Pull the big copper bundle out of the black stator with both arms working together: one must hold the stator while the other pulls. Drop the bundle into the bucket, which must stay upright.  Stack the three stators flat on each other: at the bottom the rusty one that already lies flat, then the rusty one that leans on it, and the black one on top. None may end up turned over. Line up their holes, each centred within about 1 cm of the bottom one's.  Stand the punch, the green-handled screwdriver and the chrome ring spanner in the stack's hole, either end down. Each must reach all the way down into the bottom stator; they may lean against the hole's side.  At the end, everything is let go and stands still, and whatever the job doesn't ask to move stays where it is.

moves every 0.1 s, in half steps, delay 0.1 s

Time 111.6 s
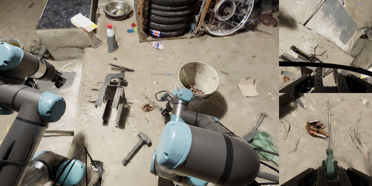C556 R550738371484597518574500567023 L414642368501587549440461570030

R617386447495476451490
R640356422490472441490
R651332392486468435490
R619362408487474448490
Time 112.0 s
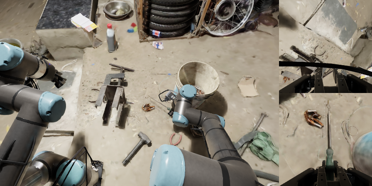C556 R563726366500599516567488573023 L414642368501587549440461570030

R614352387483474447490
R608348369479474447490
R602342350475474446490
R592344342473474447490
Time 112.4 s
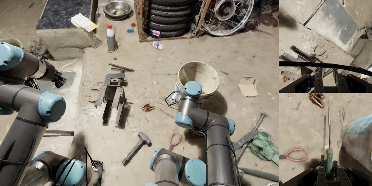C556 R577708352522597511554479582023 L414642368501587549440461570030

R574364350474478454490
R552396381479484465490
R534430419485490477490
R520460452490494486490
